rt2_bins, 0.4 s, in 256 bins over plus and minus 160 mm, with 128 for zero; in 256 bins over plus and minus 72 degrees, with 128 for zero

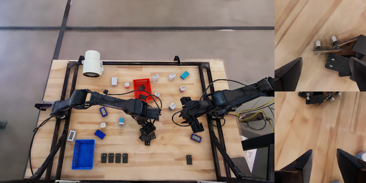R -62 -232 136, -14 50 -86, 97 26 -1, 31. L -67 -22 64, -7 -16 -98, -79 -60 15, 61. Camera -302 15 1041, 41 -1 -91, 0 -100 1

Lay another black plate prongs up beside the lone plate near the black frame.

0 128 128 128 128 128 128 160 122 122 107 128 129 127 61
